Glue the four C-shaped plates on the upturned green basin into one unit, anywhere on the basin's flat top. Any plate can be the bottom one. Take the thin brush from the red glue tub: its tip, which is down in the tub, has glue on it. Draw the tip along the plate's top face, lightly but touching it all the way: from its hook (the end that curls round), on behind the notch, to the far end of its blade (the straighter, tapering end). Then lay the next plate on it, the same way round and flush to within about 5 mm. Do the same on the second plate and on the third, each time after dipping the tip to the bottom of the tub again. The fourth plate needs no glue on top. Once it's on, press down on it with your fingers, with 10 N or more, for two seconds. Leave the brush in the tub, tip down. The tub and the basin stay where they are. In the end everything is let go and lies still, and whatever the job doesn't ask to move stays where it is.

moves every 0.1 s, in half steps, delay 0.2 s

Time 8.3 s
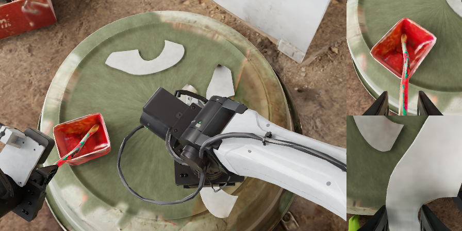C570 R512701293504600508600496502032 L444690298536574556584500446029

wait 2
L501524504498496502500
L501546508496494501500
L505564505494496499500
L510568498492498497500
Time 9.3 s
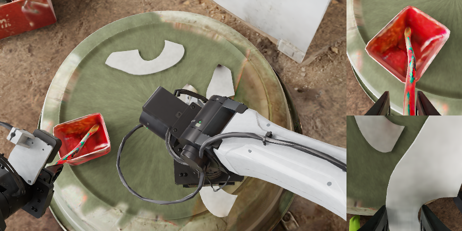C570 R512701293504600508600496502032 L444699300535575556585500447024

L505508497500500500495
L505508497498500498495
L505506497498500500495
L504502499500502500495
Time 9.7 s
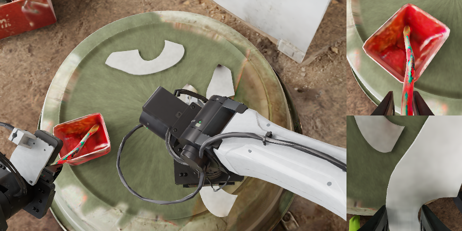C570 R512701293504600508600496502032 L445700300535575556585500447017

L502502498500500500495
L500500500500500500495
L500500500500500500495
L500500500500500500495
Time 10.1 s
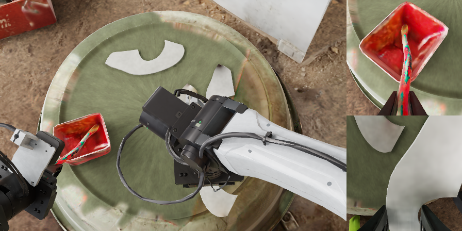C570 R512701293504600508600496502032 L445700300535575556585500447010

L500500500500500500495
L500500500500500500495
L498500500500500500509
hold
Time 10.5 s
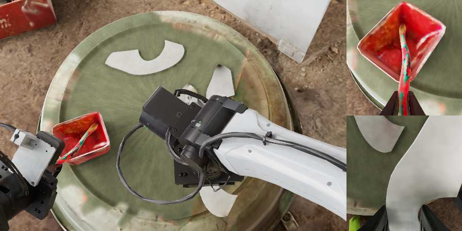C570 R512701293504600508600496502032 L445700300535575556585500447009

hold
hold
L495468503506502501500
L493438509512504504500
L486410500509502507500
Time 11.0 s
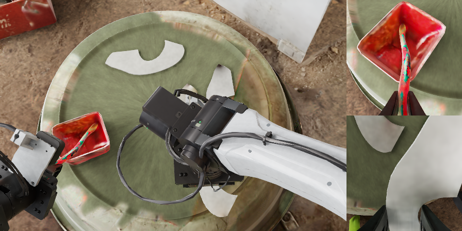C570 R512701293504600508600496502032 L445700299535576555585499447010

L479390495506500513500
L480376487503506517500
L483370481499510518500
L502394498506534515500
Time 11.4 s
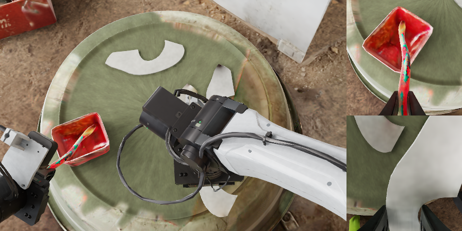C570 R512701293504600508600496502032 L444688294534579551585498447010

L520426515511554508500
L538466530510570502500
L550480542514580498500
L559484552517584497500
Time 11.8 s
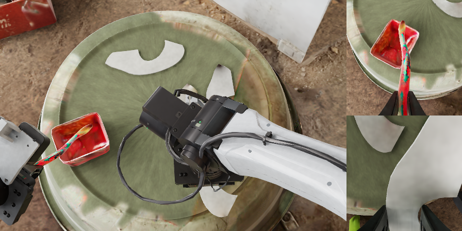C570 R512701293504600508600496502032 L445676295539582542573500432010

L566482557521586497500
L573484562521584495500
L579484565521584493500
L587486566517584493500
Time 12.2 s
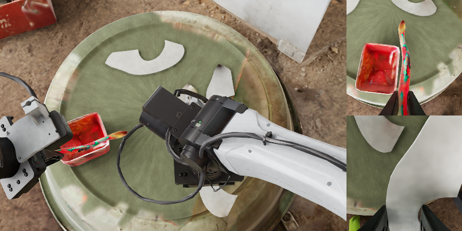C570 R512701293504600508600496502032 L454679303555581521538498408010

L591490563516584490500
L595502563514584490500
L597514566514584490500
L583542563511576492500
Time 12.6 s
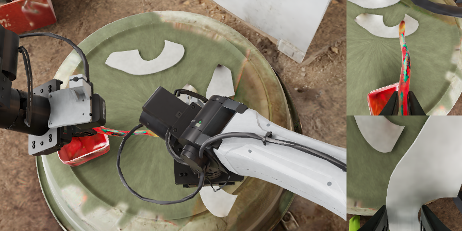C570 R512701293504600508600496502032 L468681314561580497495500400010

L569564561511568492500
L542562541507548493500
L525548524505530495500
L512526512503518494500
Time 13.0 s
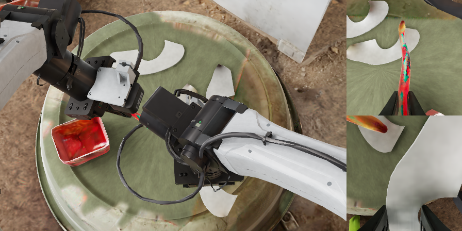C570 R512701293504600508600496502032 L480692324557578476461500408010

L508518511501510496500
L509512509500508498500
L509508507
L509502507
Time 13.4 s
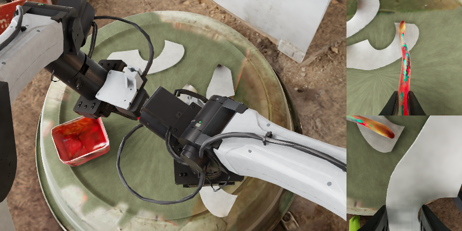C570 R512701293504600508600496502032 L480697324556578471456499410010

L509500509
L507500509
L507498509
L507498509
L507498509
L507498507
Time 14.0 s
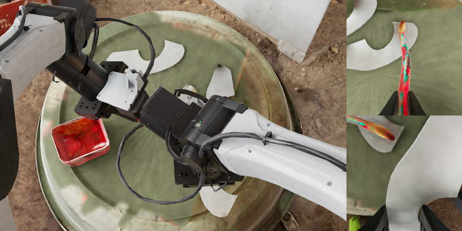C570 R512701293504600508600496502032 L480698325556578471455499411010

L505498505
L504498503
hold
hold
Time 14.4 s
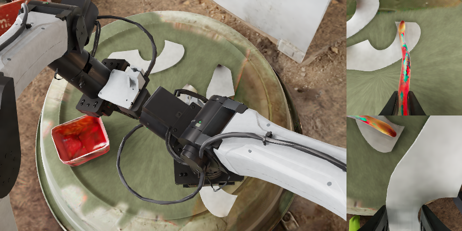C570 R512701293504600508600496502032 L481698326555578471453500411010

hold
L504502499500500502500
L509506497501502506500
L506508499501502508500
L499510504502500510500
L485510506503498509500
L475508502501498508500
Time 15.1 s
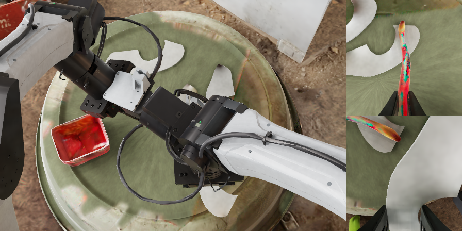C570 R512701293504600508600496502032 L483698325554579470451500413010

L472506500501500506500
L468506499501504506500
L460506500501502506500
L453506503501500506500
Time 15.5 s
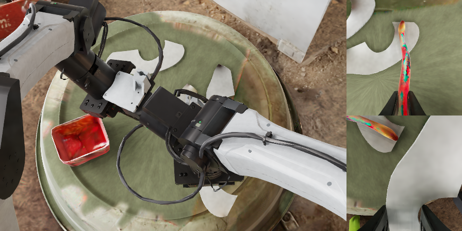C570 R512701293504600508600496502032 L482699325552580470450500414010

L452506511501494506500
L453506517501488506500
L456504522499482504500
L462502524500480502500
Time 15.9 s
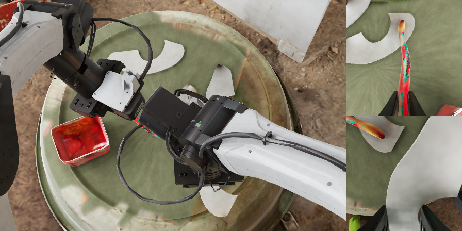C570 R512701293504600508600496502032 L477699326552580471451500413010

L467502527500476502500
L471502528498474502500
L475502529498472502500
L479500529496472499500
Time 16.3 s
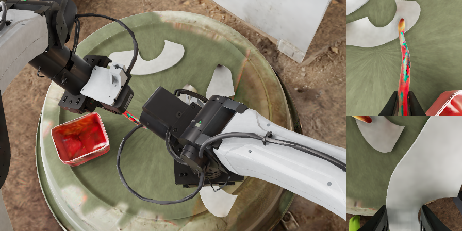C570 R512701293504600508600496502032 L472699329554581476459501409010

L489500529496472499500
L498500528496472499500
L508500528496474499500
L513500522494474499500
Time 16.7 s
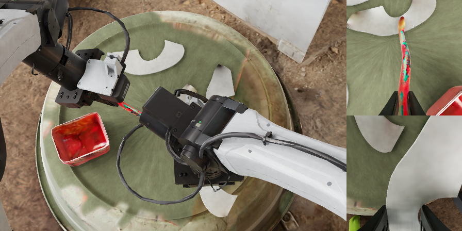C570 R512701293504600508600496502032 L471699333556581483468502405010

L513500522494474499500
L515500521492474499500
L513500520492474501500
L513502522494474501500
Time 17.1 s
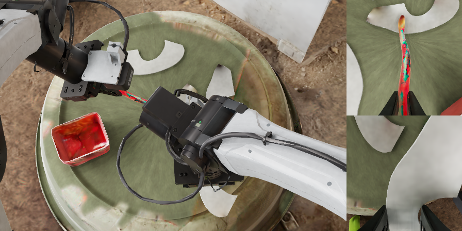C570 R512701293504600508600496502032 L472699338558581490479502402010

L508502524493474503500
L505502521493474503500
L501504518493476503500
L497504520495478503500
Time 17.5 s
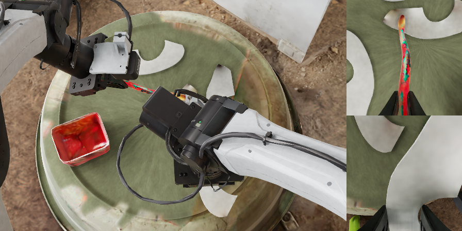C570 R512701293504600508600496502032 L474699341559581495489502401010

L489498517494480499500
L485494516495480493500
L486468496492476497500
L490444474490470502500
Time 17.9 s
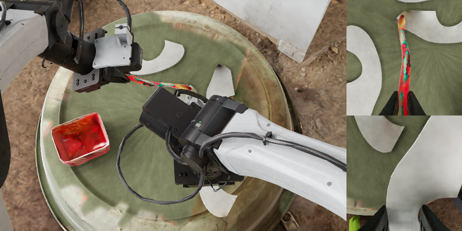C570 R512701293504600508600496502032 L475699344560580498497501400010

L470414447489454506500
L450388432493438509500
R480508525 L425410407492426511500
R461516553500498500490 L406444390490418513500
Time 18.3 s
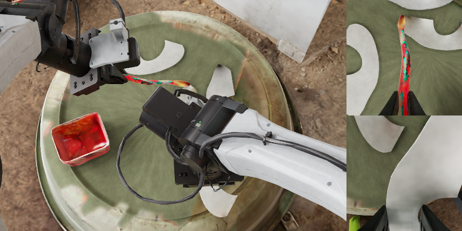C570 R512701293504600508600496502032 L473689337559581505513498401010

R447532591 L392482372483412516500
R444548611497496495490 L391496368483410516500
R448554613495496495490 L395498368485410516500
R452556604495496495490 L399500371485408516500
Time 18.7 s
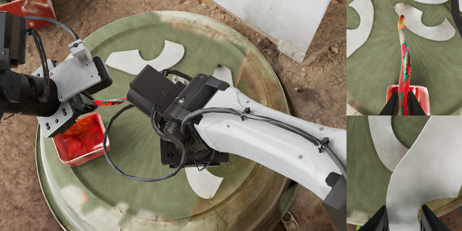C570 R504703306504600509600496501031 L459680316548584523549495413010

R474556561495498495490 L406502386487412516500
R495556521495498495490 L411506397487414518500
R504542501494498497490 L435516447484434522500
R502534498 L457526491480452525500
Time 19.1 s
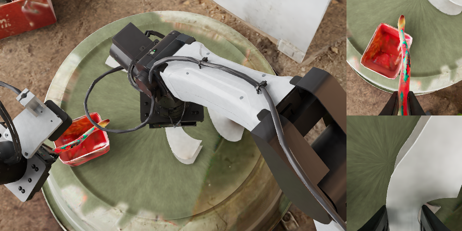C570 R498709320504600508600496501031 L447677295531589534580495440010

R507532493494500497490 L483546518472474524500
R507532491495500495490 L499552532470486522500
R510530489493500495490 L500556524479492517500
R512530488493500495490 L497562508484494514500
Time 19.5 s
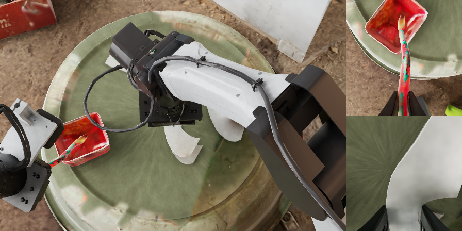C570 R497710321503599510600497502031 L446683295518596522587495450010

R512530490493500495490 L491544507496494510500
R510528489493500495490 L489538504501492508500
R507518491 L487522504503492507500
R503508494 L487516494499492506500
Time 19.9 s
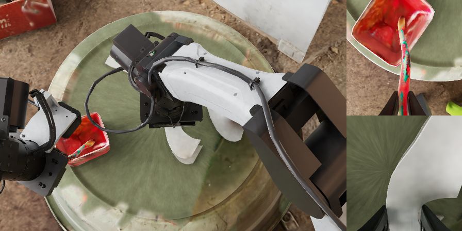C570 R498713320505600508600495502031 L448690299516597518587495450010

L485516490497494508500
L485514490499494508500
L485514490499494508500
L485514490499494508500
L489512492499494506500
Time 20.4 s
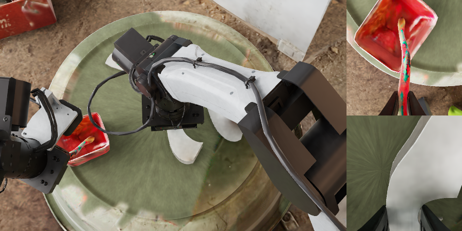C570 R499713320506600507600494502031 L448690299516597519587496450010

L489512492499494504500
L489510492499494504500
L490508496499496504500
L492506499
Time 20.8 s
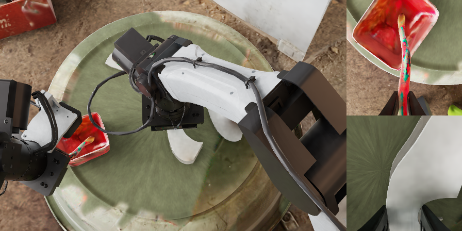C570 R499713320506600507600494502031 L448691298515597518587496451010

L492506499
L492504499
L494504501
L494502501
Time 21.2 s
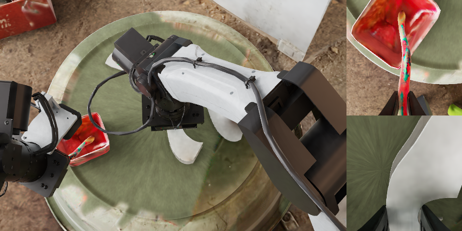C570 R499713320506600507600494502031 L447691298515597518587496451010

L494500499
L496500499
R500510502
R498522502500498500490
R498526500
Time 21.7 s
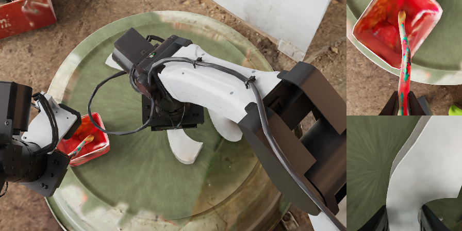C570 R499714320506600507600494502031 L447692298514597518588496452010

R500524498
R500514498
R500510500
R500506500
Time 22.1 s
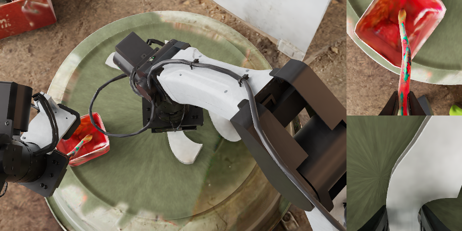C570 R498718320506600507600494503031 L447692298513597518588498452010

R500506500
R500504500
hold
hold
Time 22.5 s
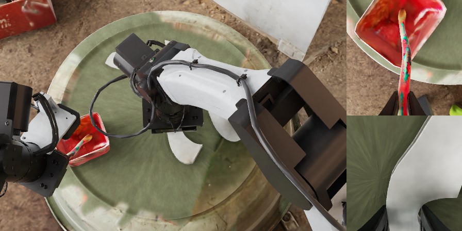C570 R498718320506600507600494503031 L447692298513597518588498453010

hold
R500502500500498502515 L498466498511506496500
R500502500500498502515 L497432495522510489500
R500500500500500500513 L494406485528516486500
L495392483533522485500
R493454509505496505500 L505402493533538485500
R485412520511490510500 L514414502532552487500
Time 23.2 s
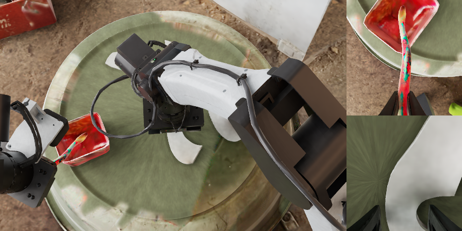C570 R499719320505600507600495503045 L444682293517595526587498451010

R496396538513468510500 L535450522522572489500
R501386559518448513500 L552474540518586491500
R519404564517432509500 L565488553513592492500
R529424559514420504500 L570494559513592492500
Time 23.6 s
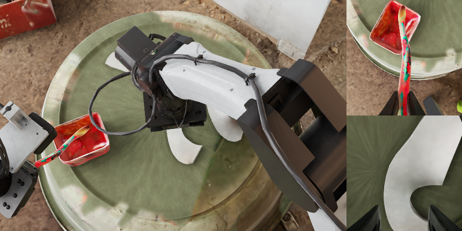C570 R501710322504600507599495514045 L445674294529591530572500431010

R534442556510414502500 L577490563516592490500
R534448558508410499500 L583486567518592489500
R532452558508408499500 L593490569514592486500
R532460556506408499500 L599492566514592486500
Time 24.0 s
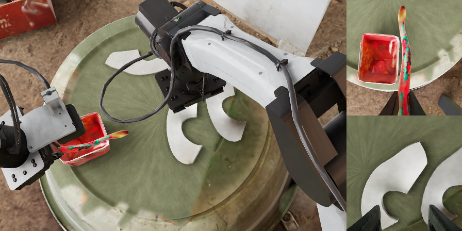C570 R509704331502600509587494549045 L455677304541590512535497406010

R536464552505408497500 L603502569514592486500
R536466552505408497500 L604510571514592486500
R536464554505406497500 L594540573512588486500
R536460554505406497500 L586564574512582488500
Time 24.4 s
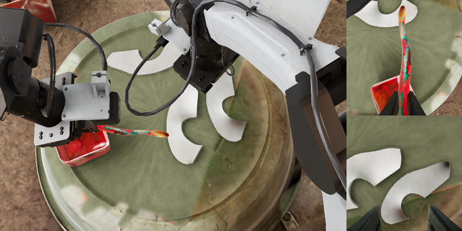C570 R517699339499600509559493580045 L470680316545589494489499401010

R536460554505408497500 L559564550506558489500
R536462554506408499500 L538552526504538488500
R534472552506414499500 L524528514502522488500
R533480548505418497500 L521518511502514490500
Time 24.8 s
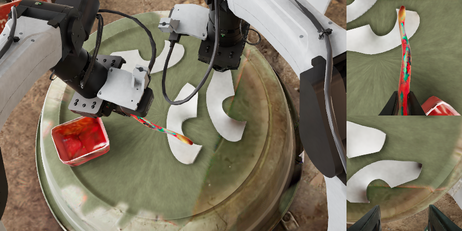C570 R525694348496600509520492598045 L478693324542588479459498409010

R522506528501438496500 L521512509500510490500
R512528512498456498500 L521508509499508492500
R506528503498474498500 L521502509499506492500
R504526499498484498500 L521498511502506490500
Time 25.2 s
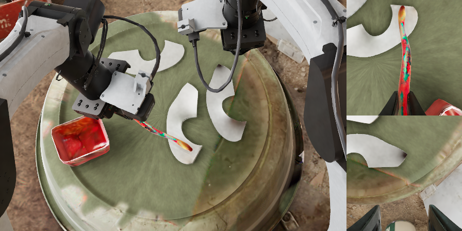C570 R530694355494600508488492599045 L479696324542588476456497410010

R504518499498490498500 L519496511504506490500
R504512501498494500500 L519496509502506490500
R504510499 L519496509502504490500
R502508500 L519496509502504490500
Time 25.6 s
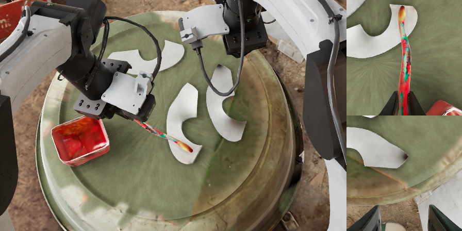C570 R530697355494600507481492598045 L479696325542588476455497411010

R500506498 L515496506501504492500
R500504498 L512496504
L506498503
hold
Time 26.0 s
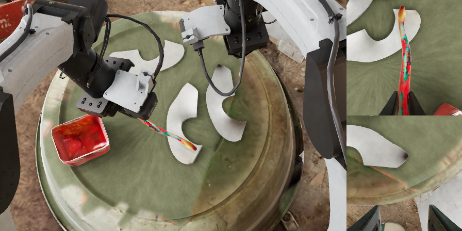C570 R530698355494600507481492598045 L481696326545586476453499412010

hold
hold
hold
hold
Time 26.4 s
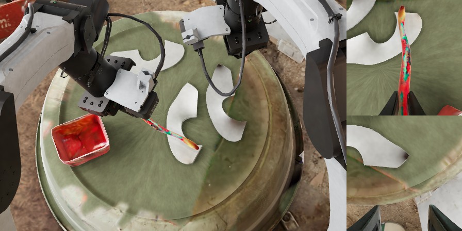C570 R530698355494600506480493598045 L481696326545586476453500412010

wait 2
L500508502503500509500
L501514504507502517500
L499514504507502519500
L491512503505500519500
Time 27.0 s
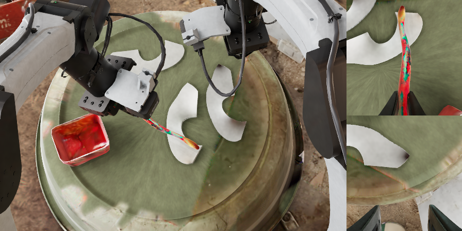C570 R530698355494600506480493598045 L482696326544587477451501413010

L479508503502498514500
L471506504502500510500
L469504501501502508500
L465504501503506509500
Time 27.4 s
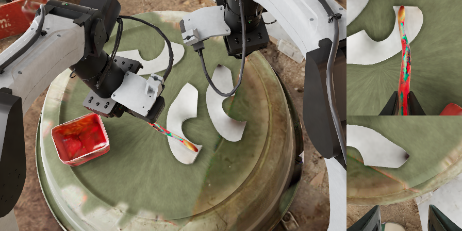C570 R530698355494600506480493598045 L482697326539589477450500414010

L457504501501504508500
L451504503501502508500
L450504510501494506500
L451504517501488506500
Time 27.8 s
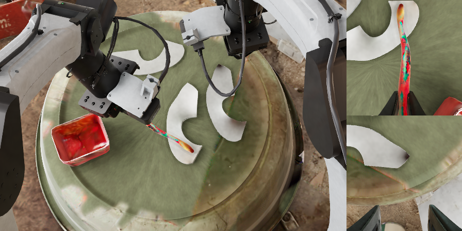C570 R530698355494600506480493598045 L479698326537590477448500415010

L455502519501482506500
L460502520499480504500
L466500521500476502500
L468500525500472502500
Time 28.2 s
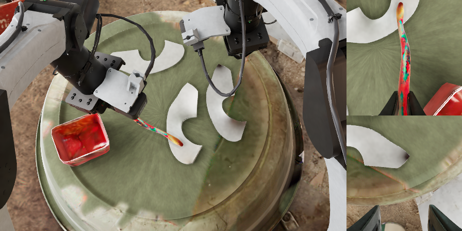C570 R530698355494600506480493598045 L474698328538590480452500412010

L474500526498470502500
L478500525498468502500
L490500523498468502500
L501500520496470499500
